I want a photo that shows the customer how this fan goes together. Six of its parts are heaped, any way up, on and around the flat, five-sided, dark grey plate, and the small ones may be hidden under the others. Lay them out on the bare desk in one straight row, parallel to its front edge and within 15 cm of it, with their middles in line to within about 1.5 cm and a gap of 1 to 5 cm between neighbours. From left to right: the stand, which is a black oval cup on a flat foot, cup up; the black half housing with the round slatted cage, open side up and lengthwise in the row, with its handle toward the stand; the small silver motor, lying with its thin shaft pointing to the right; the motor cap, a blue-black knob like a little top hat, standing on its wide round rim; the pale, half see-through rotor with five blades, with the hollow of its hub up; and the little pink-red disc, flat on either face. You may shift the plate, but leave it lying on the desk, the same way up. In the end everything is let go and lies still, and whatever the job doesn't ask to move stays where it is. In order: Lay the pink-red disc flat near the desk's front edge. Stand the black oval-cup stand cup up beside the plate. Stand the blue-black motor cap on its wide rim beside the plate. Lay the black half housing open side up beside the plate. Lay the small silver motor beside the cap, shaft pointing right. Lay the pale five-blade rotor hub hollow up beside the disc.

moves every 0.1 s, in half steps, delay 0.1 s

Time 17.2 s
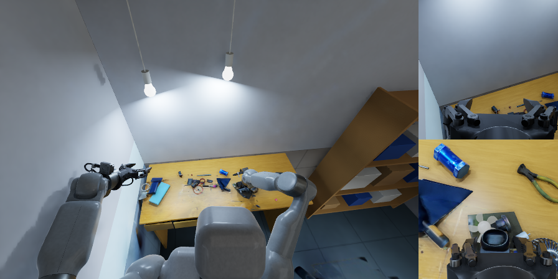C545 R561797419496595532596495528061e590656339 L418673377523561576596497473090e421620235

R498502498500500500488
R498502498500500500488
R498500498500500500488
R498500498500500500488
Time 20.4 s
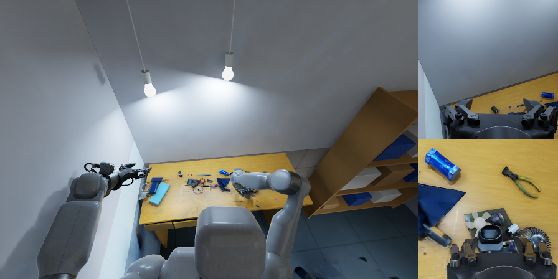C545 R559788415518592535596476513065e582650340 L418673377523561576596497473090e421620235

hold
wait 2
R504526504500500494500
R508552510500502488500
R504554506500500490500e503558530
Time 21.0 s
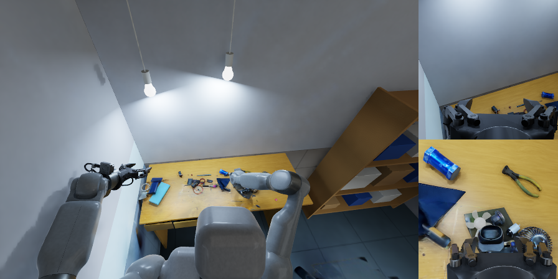C545 R560792416522591535595472513065e583654342 L418673377523561576596497473090e421620235

R502542502e528556519
R500526500
R502516502
R502506504500500500491
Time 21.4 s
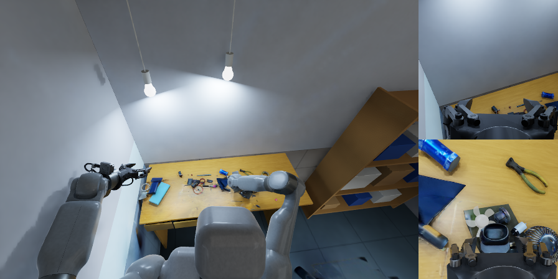C545 R560798416523591535595471513065e584661345 L418673377523561576596497473090e421620235

R500502502500500500491e514512500
R500500502500500500482e514510498
R500500500500502502482
R502500502500502500482
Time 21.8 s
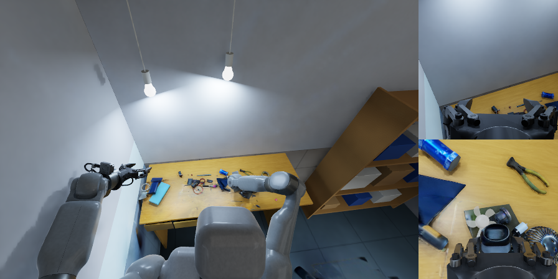C545 R560798416523591535595471513052e585663345 L418673377523561576596497473090e421620235

R502498502502500500485
R500500502502500500491
R500500498500500500491
R500490500500500500491
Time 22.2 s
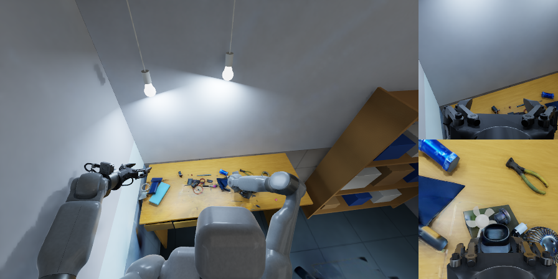C545 R560798417523591535595471513050e585663345 L418673377523561576596497473090e421620235

R500480500
R500436502
R500400502e533454463
R498422510e529470471
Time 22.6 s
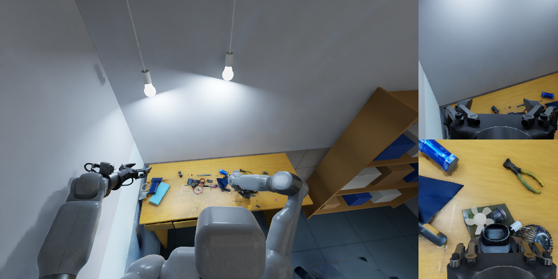C545 R561792415524591534594470514050e587660343 L418673377523561576596497473090e421620235

R496470508
hold
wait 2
R476490481504500508490
R455480463506500514490
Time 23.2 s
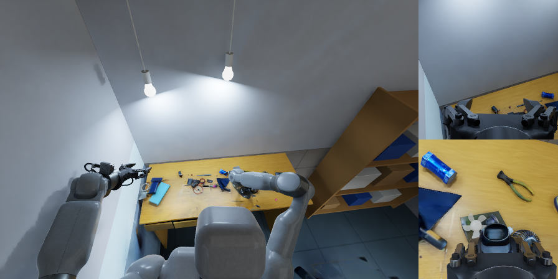C545 R560785416523591536595471513050e590656340 L418673377523561576596497473090e421620235

R447474457508498516490
R447486459508498514490e536508483
R447500455506498510490e530520495
R441512449504498510490
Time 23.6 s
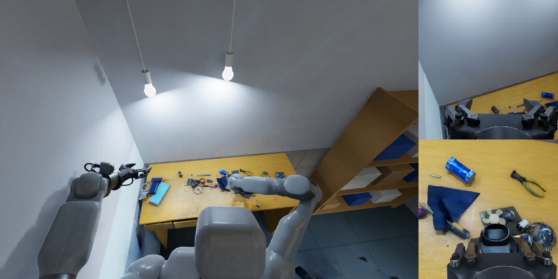C545 R550782408514590540597480512050e595655336 L418673377523561576596497473090e421620235

R459510463502498508490
R459514463500498506490
R453518461502500508490e510532512
R441524449502498508490e508540516
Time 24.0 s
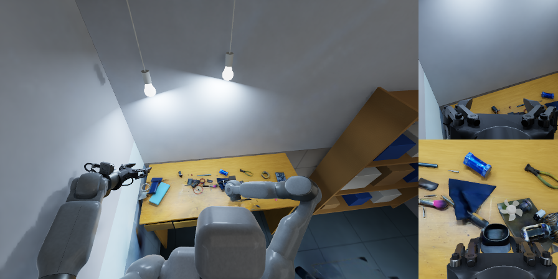C545 R539784400508590543598485512050e597659337 L418673377523561576596497473090e421620235

R459518463502498508490
R461520463502498506490
R455524461504500508490
R443532451502496508490e494544522
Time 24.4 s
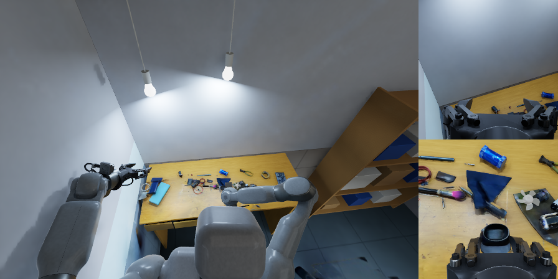C545 R532787394504589545599490511050e597664339 L418673377523561576596497473090e421620235

R461524465500496506490e502542516
R467530469500498510490
R471532475504500510490
R473536469502498508490
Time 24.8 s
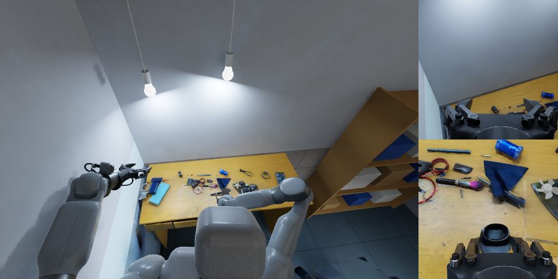C545 R523793387497588547599496512050e596671343 L418673377523561576596497473090e421620235

R479534474502498508490
R482526480502498506490e500530508
R486522482
R492512490500500504490
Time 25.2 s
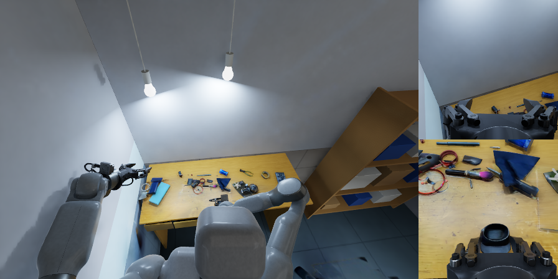C545 R520798383494587548599500513050e596675345 L418673377523561576596497473090e421620235

R494510496
R500514500
R502518498
R502518500
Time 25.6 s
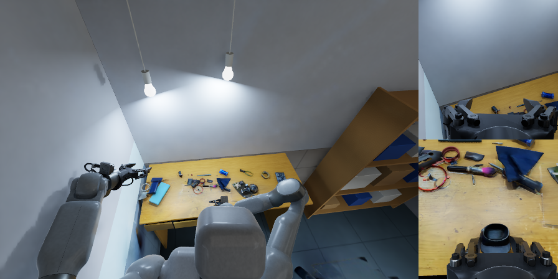C545 R519800383492587548599501513050e596678345 L418673377523561576596497473090e421620235

R500512500
R500510502
R498510502
R500508502500500498514
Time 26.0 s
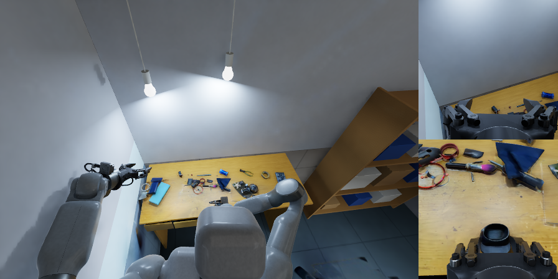C545 R519802383492587548599501513050e595679346 L418673377523561576596497473090e421620235

R500506500500500498512
R500502500500500500509
hold
hold
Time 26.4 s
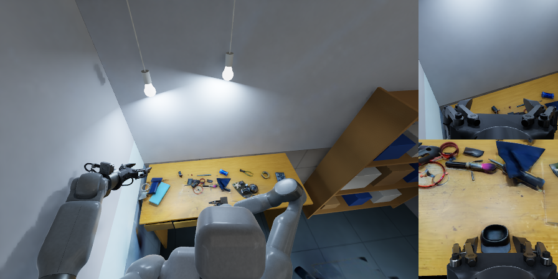C545 R519802383493587548599501513060e594679346 L418673377523561576596497473090e421620235

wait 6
R502488498
R502474494
R500450492
R498434492
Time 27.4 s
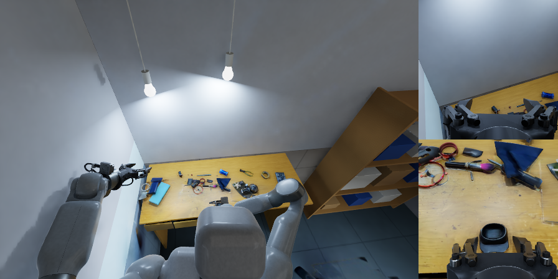C545 R520799381493588547599501513060e596676345 L418673377523561576596497473090e421620235

R506440502500490490500
R514452512496480480500
R527458537496476478495
R539460557496476478495
